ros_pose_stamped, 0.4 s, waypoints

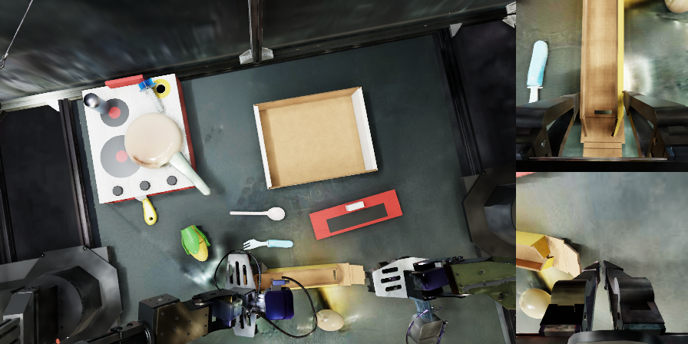R -69 -161 23, -13 29 -95, -9 -96 -28, 0. L -45 71 17, -4 -50 -87, -100 9 0, 43. Camera 131 54 767, 7 -2 -100, -19 -98 0
right_pose: {position: {x: -0.0691, y: -0.1606, z: 0.0234}, orientation: {x: -0.986, y: 0.037, z: 0.072, w: 0.145}}
right_gripper: {position: 0.0000}
left_pose: {position: {x: -0.0453, y: 0.0707, z: 0.0170}, orientation: {x: 0.651, y: -0.714, z: 0.176, w: 0.189}}
left_gripper: {position: 0.0430}

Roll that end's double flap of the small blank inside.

right_pose: {position: {x: -0.0680, y: -0.1626, z: 0.0116}, orientation: {x: -0.988, y: 0.041, z: 0.072, w: 0.134}}
left_pose: {position: {x: -0.0453, y: 0.0707, z: 0.0170}, orientation: {x: 0.650, y: -0.714, z: 0.176, w: 0.190}}
left_gripper: {position: 0.0336}
